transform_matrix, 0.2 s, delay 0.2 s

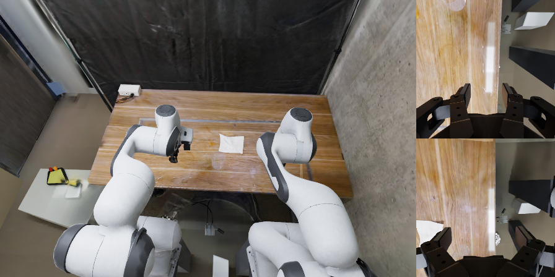R 332 -257 324, 3 1 -100, -100 3 -3, 85. L 353 191 281, -1 2 -100, -100 -1 1, 44. Camera -157 7 1246, 53 3 -85, 5 -100 -1
right matrix: -0.030 -0.999 0.030 0.332 -0.999 0.030 0.015 -0.257 -0.016 -0.030 -0.999 0.324; gripper: 0.085
left matrix: 0.006 -1.000 -0.011 0.353 -1.000 -0.007 0.020 0.191 -0.020 0.010 -1.000 0.281; gripper: 0.044

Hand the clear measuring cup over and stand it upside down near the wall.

left matrix: 0.024 -1.000 -0.017 0.378 -1.000 -0.024 0.002 0.134 -0.002 0.016 -1.000 0.247
